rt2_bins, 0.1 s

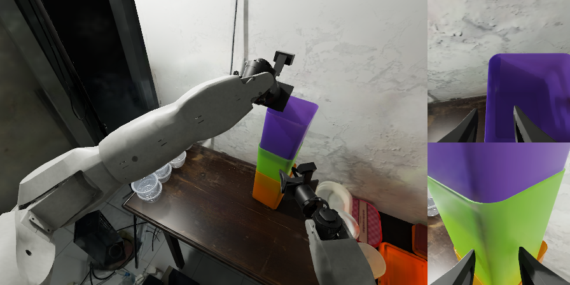R 602 -191 257, 97 19 -18, 19 -98 0, 43. L 678 -115 497, 65 -44 -62, -57 -82 -1, 34. Base. Camera 156 60 832, 71 0 -70, 0 -100 0

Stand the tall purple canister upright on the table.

0 127 129 130 128 126 127 134 133 124 119 127 130 127 175 128 128 128
